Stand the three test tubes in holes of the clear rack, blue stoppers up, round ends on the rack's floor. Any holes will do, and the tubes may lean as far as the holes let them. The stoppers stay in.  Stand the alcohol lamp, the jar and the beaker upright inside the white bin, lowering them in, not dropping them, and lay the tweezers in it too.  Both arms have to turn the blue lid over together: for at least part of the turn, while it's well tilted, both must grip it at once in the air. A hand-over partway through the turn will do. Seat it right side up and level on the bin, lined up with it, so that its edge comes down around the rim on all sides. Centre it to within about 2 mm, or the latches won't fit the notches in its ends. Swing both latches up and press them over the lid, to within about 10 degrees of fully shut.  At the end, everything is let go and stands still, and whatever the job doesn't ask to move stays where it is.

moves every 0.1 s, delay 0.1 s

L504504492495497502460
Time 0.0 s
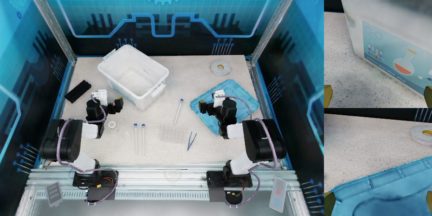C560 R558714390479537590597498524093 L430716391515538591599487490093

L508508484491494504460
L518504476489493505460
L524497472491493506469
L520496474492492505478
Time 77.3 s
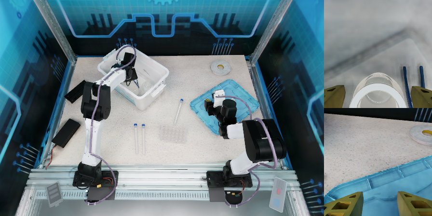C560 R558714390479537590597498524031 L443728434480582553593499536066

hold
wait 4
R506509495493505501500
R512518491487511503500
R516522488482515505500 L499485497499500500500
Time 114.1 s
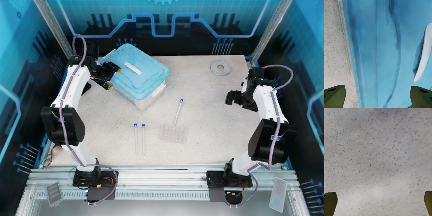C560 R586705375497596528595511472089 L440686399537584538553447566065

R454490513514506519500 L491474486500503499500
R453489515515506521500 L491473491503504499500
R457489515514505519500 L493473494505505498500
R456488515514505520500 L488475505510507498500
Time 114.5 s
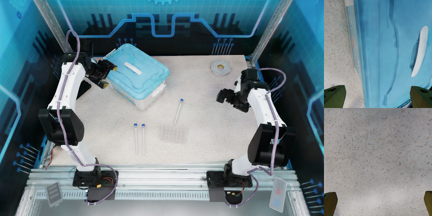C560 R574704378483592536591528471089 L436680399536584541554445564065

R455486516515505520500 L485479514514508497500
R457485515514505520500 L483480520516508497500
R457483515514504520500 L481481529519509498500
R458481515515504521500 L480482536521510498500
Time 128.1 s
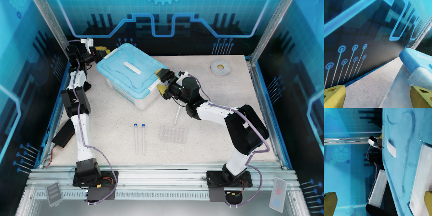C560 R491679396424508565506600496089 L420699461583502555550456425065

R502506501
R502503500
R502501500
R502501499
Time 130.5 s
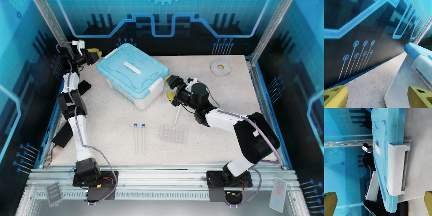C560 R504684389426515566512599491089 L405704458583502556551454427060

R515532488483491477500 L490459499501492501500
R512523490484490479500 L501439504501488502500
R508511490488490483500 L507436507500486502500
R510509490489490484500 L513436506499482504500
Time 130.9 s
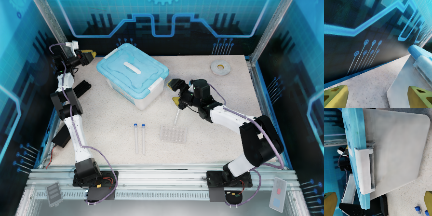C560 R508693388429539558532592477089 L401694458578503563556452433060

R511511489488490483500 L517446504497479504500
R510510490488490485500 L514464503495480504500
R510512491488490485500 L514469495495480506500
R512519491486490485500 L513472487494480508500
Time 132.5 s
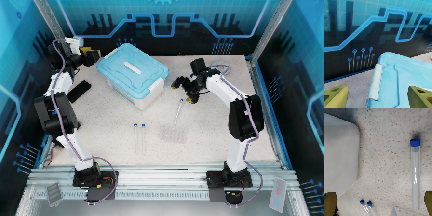C560 R520711395452586520577552462089 L416672429556523580583478448060

R515515482481490484500 L516493455505497516500
R512513482481490485500 L515502460504497515500
R511512481482490485500 L511511464502498514500
R510510478483491488500 L506512475501498511500
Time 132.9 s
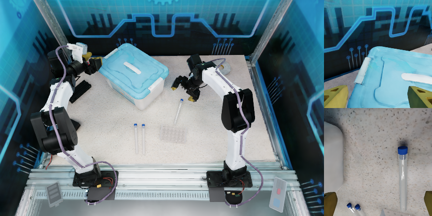C560 R522714398461592510584540463089 L421669415552525582585492449060

R510513476482490486500 L503508485501498508500
R508516476481488484500 L502504492500499505500
R506514477483489486500 L502503494500499504500
R506514473484491488500 L502502495
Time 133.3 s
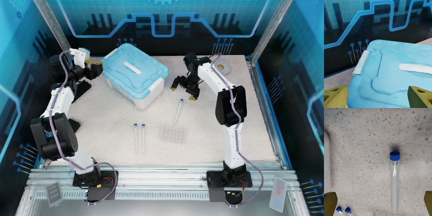C560 R521719400470595501590529467089 L421671413549527583586496450060

R508511471485493490500 L503502495
R507508475487495492500 L503501494
R505509478488495493500 L503501495
R504510477488495493500 L501500496
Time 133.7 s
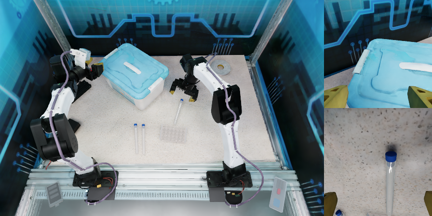C560 R521722398474597496592523468089 L421671412549528583586498450060

R504510478488495493500
R504509478489495494500 L500502499
R505505479489496494500 L500502500
R505502479490496495500
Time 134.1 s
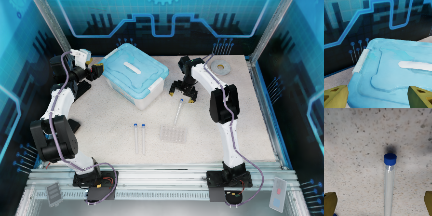C560 R521725397477597494593520470089 L421671412548528583587499450060

R505502479490497495500
R505501479490497496500
R505501479490497496500
R506501479490497496500
R505501480490497496500
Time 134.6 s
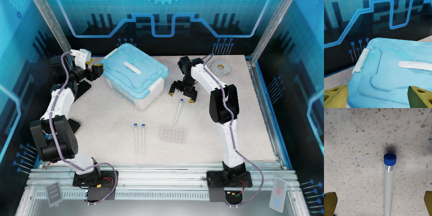C560 R521725397478597493594519470089 L421671412548528583587499450060

R506500481491498496500
R506500484492499497500
R506499487494500497500
R505499491495500498500
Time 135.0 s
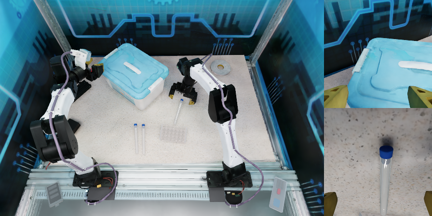C560 R521725393480597487595516471089 L421671412548528583587499450060

R503499495
R501500498
hold
hold
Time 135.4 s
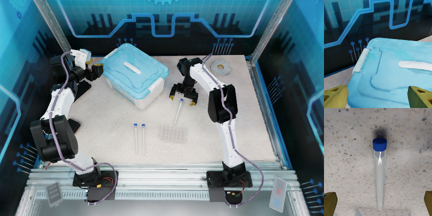C560 R522725392481597484595514471089 L421671412548528583587499450060

hold
hold
hold
R497508501502501500460
R495515500502501501460
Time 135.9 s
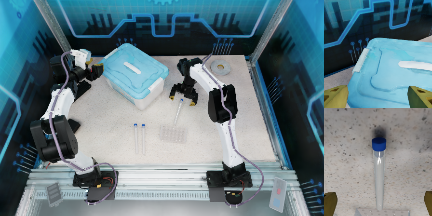C560 R522725392481597484595513471070 L421671412548528583587499450060

R494518500503501501464
R494519500503501501484
R493515503504501501492
R493513504504501501500
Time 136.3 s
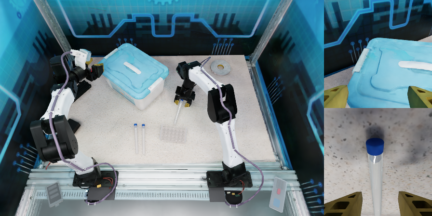C560 R522731390482597482595512472035 L421671412548528583587499450060

R494512503504502501500
R495513502503502501500
R496514500502502500500
R495512502503502501500
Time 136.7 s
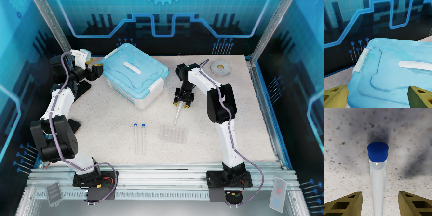C560 R521733390482597483595513472035 L421671412548528583587499450060

R496511502502502500500
R496509501502502500500
R497507502502502500500
R497508502502502500500
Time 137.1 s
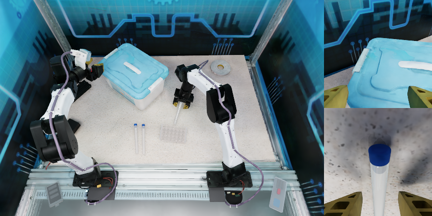C560 R520734390482597483595513473035 L421671412548528583587499450060

R498507502502502500500
R498507502502502500500
R498506501
R498503502
R499500502
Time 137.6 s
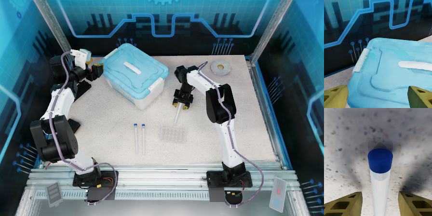C560 R520736390482597484595513471035 L421671412548528583587499450060

hold
hold
R499499501501500501466
R499499501501500501466
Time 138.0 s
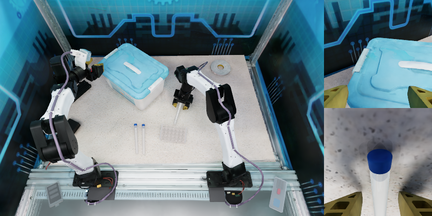C560 R520736390482597484595513471014 L421671412548528583587499450060

R499499501501500501487
R499499501501500501488
R499499501501500501488
R499499500501500501488
R501482497499500500490
R503466494498500499490
R503455498500500498490
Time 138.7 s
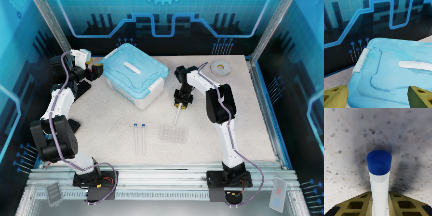C560 R520736390482597484595513470013 L421671412548528583587499450060

R503445501503500498490
R502444504510499496490
R503446503516498494490
R502446501522498492490
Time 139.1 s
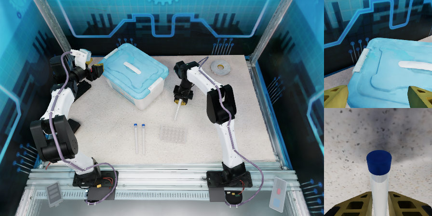C560 R519727392485598491595512473013 L421671412548528583587499450060

R502448501527498491490
R502455503529499491490
R502460507531499492490
R502463509532500492490
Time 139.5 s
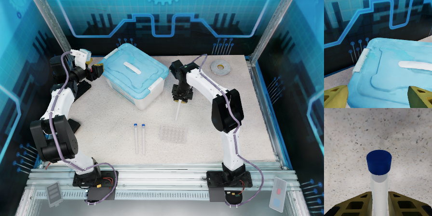C560 R519716388495599511598507480013 L421671412548528583587499450060

R502462509533501492490
R500458508534501493490
R500456507535501494490
R501453504535501495490
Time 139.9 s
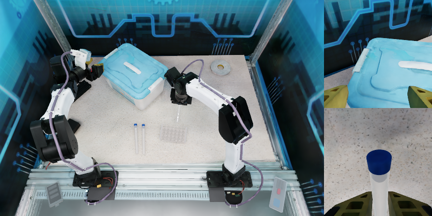C560 R518710384503594535599502486013 L421671412548528583587499450060

R501452503536501496490
R502450499536500498490
R503449495536500500490
R505449490536499502490
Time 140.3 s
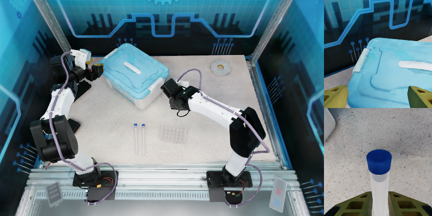C560 R518703377507581558600498491013 L421671412548528583587499450060

R506449487536499503490
R507450485535498503490
R506451484535498502490
R506452484534499502490
